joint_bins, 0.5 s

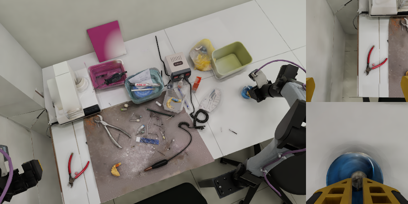R joints -45 110 71 -35 -23 -53, 326 -570 44, 46 8 -88, 19 -98 0, 7. L joints 13 76 98 -82 6 12, 276 372 317, 50 1 -86, 0 -100 -2, 93. Camera 90 23 959, 36 -14 -92, -36 -93 0

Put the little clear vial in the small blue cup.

128 104 122 130 128 129 19 128 128 128 128 128 128 255
